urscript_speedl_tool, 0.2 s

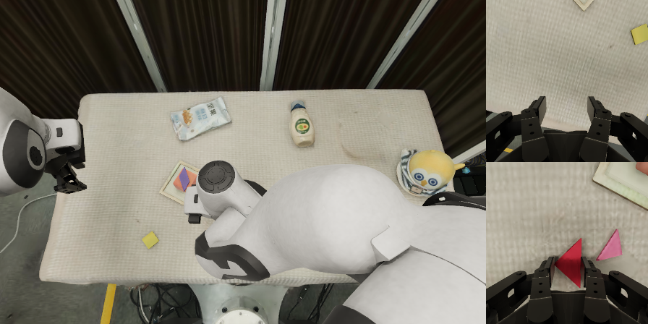R -55 829 196, 0 100 0, 3 0 100, 31. L -415 682 271, 0 100 0, 28 0 -96, 51. Camera 850, -1 91 41, 100 1 0

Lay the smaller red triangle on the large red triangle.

speedl(in_tool([-0.051, 0.018, -0.132, -0.01, 0.00, 0.17]), a=5) # right
rq_move(254) # right
speedl(in_tool([0.000, 0.000, 0.000, 0.00, 0.00, 0.00]), a=5) # left
rq_move(101) # left
